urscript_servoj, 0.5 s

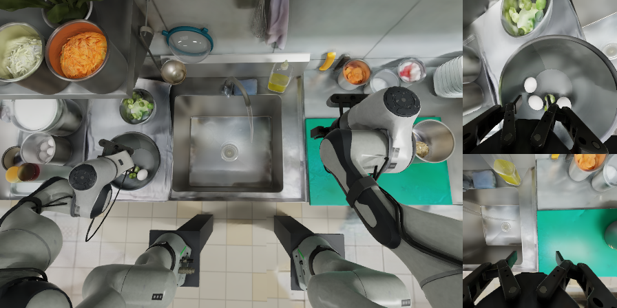R joints 3 -12 -2 -140 0 128 0, 456 -302 240, 0 1 -100, 0 -100 -1, 88. L joints -2 -3 36 -162 50 173 3, 375 504 103, 20 20 -96, -29 -92 -26, 60. Camera 299 0 1018, 12 5 -99, 1 -100 -5
servoj([0.0474, -0.2085, -0.0382, -2.4509, 0.0011, 2.2288, 0.0076]) # right
rq_move(0) # right
servoj([-0.0302, -0.0530, 0.6206, -2.8225, 0.8812, 3.0111, 0.0520]) # left
rq_move(80) # left

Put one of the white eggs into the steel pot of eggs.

servoj([-0.0325, 0.0024, 0.6193, -2.7818, 0.8695, 3.0482, 0.0594]) # left
